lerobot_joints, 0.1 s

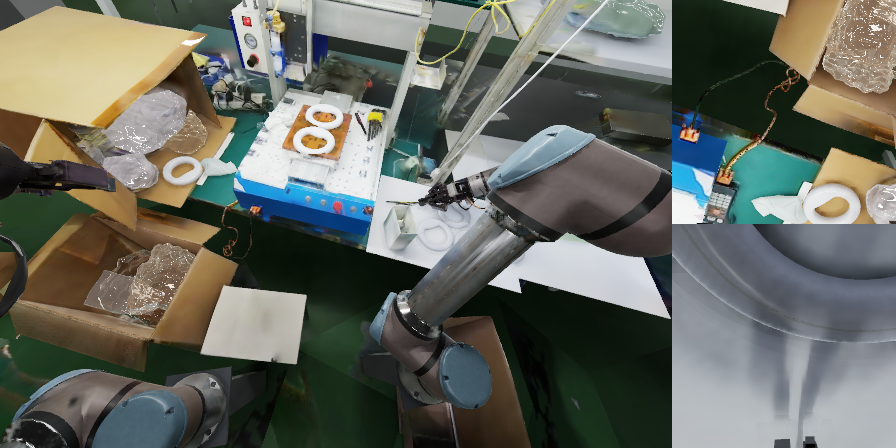R joints 43 -58 100 -100 -54 -135, 548 -470 33, 15 72 -68, -98 21 0, 9. L joints 71 -127 112 -102 -82 -16, 368 358 424, 49 -2 -87, 1 100 -2, 88. Camera 73 -1 760, 48 -13 -87, -13 -99 8
{"right_j1.pos": 42.8, "right_j2.pos": -58.1, "right_j3.pos": 99.5, "right_j4.pos": -100.0, "right_j5.pos": -53.8, "right_j6.pos": -135.0, "right_grip.pos": 10, "left_j1.pos": 71.3, "left_j2.pos": -127.5, "left_j3.pos": 111.7, "left_j4.pos": -101.9, "left_j5.pos": -82.1, "left_j6.pos": -16.0, "left_grip.pos": 100}

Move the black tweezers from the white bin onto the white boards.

{"right_j1.pos": 42.8, "right_j2.pos": -57.8, "right_j3.pos": 99.6, "right_j4.pos": -100.6, "right_j5.pos": -53.9, "right_j6.pos": -134.9, "right_grip.pos": 0, "left_j1.pos": 71.3, "left_j2.pos": -127.5, "left_j3.pos": 111.7, "left_j4.pos": -101.9, "left_j5.pos": -82.1, "left_j6.pos": -16.0, "left_grip.pos": 100}
